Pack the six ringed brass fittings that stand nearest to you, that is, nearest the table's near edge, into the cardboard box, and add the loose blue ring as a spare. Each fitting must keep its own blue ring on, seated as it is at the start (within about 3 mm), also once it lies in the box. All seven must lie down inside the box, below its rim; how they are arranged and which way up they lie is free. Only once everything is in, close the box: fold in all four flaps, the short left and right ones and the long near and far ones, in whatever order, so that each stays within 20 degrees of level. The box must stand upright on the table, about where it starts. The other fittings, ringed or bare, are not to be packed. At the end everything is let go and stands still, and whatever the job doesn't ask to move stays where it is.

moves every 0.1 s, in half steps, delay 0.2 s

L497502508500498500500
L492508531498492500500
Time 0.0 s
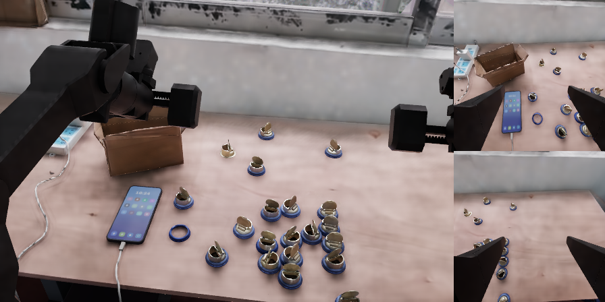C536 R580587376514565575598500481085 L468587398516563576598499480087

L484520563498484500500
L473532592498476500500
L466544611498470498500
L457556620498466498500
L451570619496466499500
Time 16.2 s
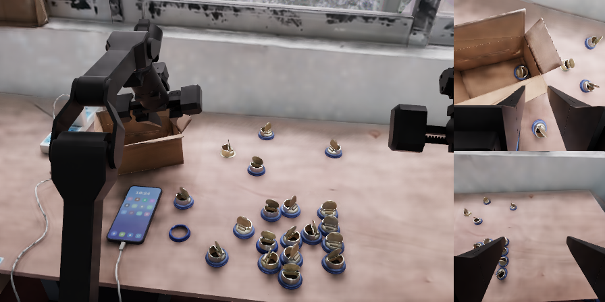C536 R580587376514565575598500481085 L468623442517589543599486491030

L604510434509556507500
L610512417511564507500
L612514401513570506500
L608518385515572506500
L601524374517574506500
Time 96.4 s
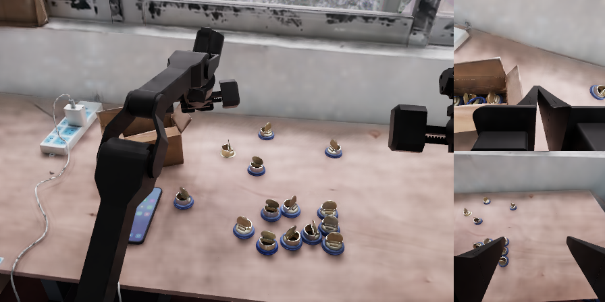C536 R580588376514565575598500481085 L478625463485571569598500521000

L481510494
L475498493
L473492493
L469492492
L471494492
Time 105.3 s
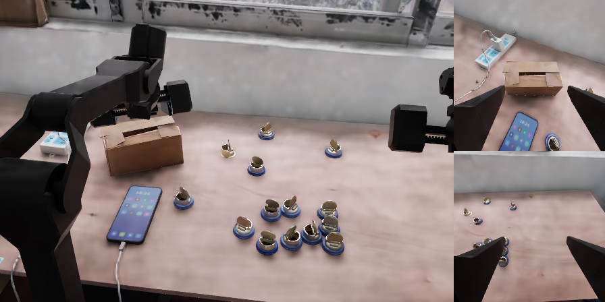C536 R580588376514565575598500481085 L453606430476563574595500531086

done
